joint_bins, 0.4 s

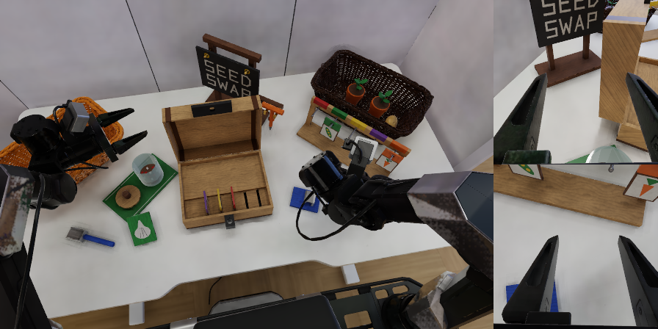R joints 32 103 -39 3 -47 54, 309 -285 125, 62 -48 -62, -57 -82 7, 54. L joints 1 135 -64 -62 -67 7, 483 180 190, 39 -92 -6, -92 -39 0, 70. Camera 45 7 757, 46 -9 -89, -18 -98 0

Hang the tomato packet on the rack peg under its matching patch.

151 134 101 164 140 141 136 128 128 128 128 128 128 184
